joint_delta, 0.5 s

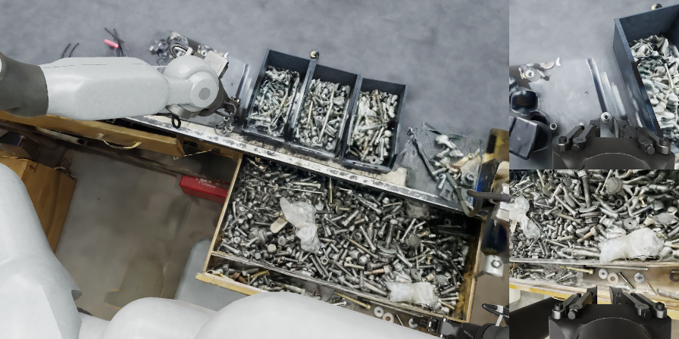R joints -35 -8 -55 112 101 -25 -7, 186 -336 -39, 6 42 -90, 3 -91 -42, 20. L joints -29 -44 94 -94 -119 26 -32, 540 201 30, 40 -10 -91, -26 -97 -1, 22. Camera 105 16 1010, 28 8 -96, 29 -96 0

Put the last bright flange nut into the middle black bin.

L518479505536507489520499
